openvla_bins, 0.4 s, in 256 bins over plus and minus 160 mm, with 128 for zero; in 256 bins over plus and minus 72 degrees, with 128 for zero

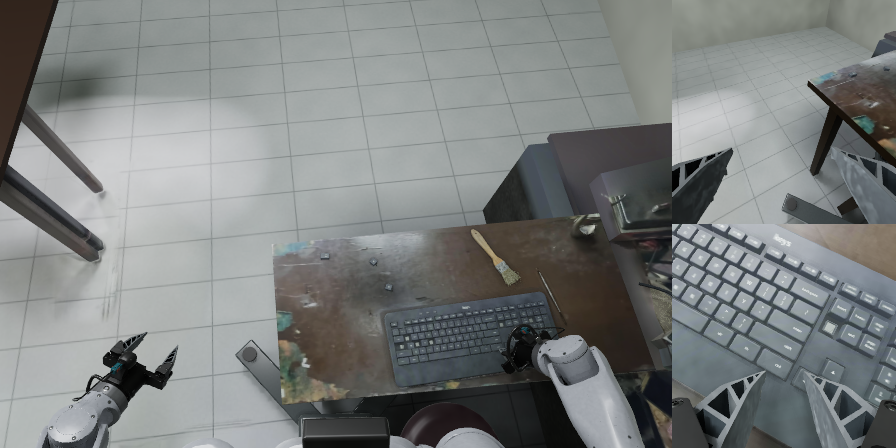R 439 316 1179, -21 11 97, 82 -53 23, 29. L -398 271 1035, 27 -46 84, 93 33 -12, 78. Camera 1251, 1 -40 -91

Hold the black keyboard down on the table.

140 144 125 126 131 137 98 128 128 128 128 128 128 255
